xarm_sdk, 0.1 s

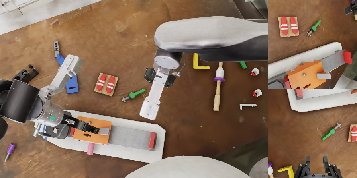R 358 -176 152, 1 5 -100, 71 71 4, 31. L 330 76 157, -24 -35 -91, -69 -59 41, 69. Camera 154 5 979, 25 -12 -96, -44 -90 0
right.set_servo_cartesian([357.8, -175.5, 152.0, 177.4, -1.9, 135.1])
right.set_gripper_position(379)
left.set_servo_cartesian([329.7, 76.5, 157.3, 155.6, -5.9, -46.8])
left.set_gripper_position(844)

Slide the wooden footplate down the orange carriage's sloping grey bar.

right.set_gripper_position(387)
left.set_servo_cartesian([353.7, 63.2, 145.5, 159.2, -4.9, -49.5])
left.set_gripper_position(850)
